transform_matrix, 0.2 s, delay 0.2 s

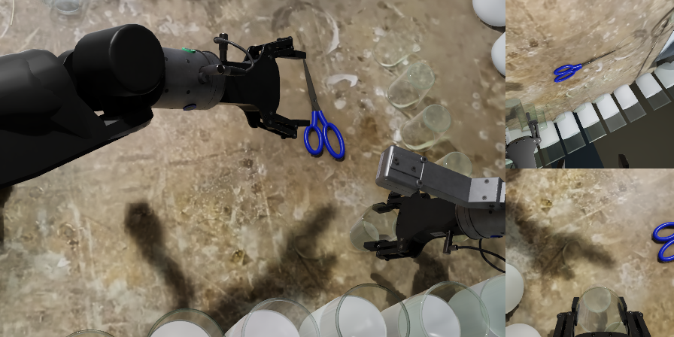R 337 -381 57, 19 38 -90, 89 -46 0, 48. L 474 -250 203, 15 -85 -50, 92 -6 38, 70. Camera 142 2 864, 33 -25 -91, -17 -96 21
right matrix: 0.418 0.888 0.193 0.337 0.803 -0.461 0.379 -0.381 0.426 -0.003 -0.905 0.057; gripper: 0.048
left matrix: 0.353 0.923 0.150 0.474 0.521 -0.061 -0.851 -0.250 -0.777 0.379 -0.503 0.203; gripper: 0.070

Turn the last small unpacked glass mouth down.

right matrix: 0.450 0.868 0.209 0.337 0.776 -0.496 0.390 -0.382 0.442 -0.014 -0.897 0.089; gripper: 0.004
left matrix: 0.352 0.924 0.150 0.474 0.521 -0.060 -0.851 -0.250 -0.777 0.378 -0.503 0.203
